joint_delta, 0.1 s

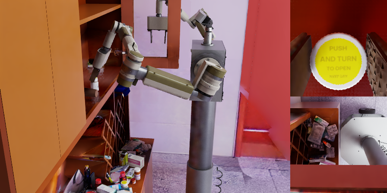R joints 49 23 -108 -55 -125 -38, 308 -479 716, 1 -3 -100, -100 0 -1, 84. L joints -24 74 -84 -89 90 -69, 585 137 630, 41 0 -91, 1 -100 0, 37. Camera 81 1768 1139, 13 -93 -34, -99 -14 0

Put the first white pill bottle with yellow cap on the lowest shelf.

L500500499502500500496
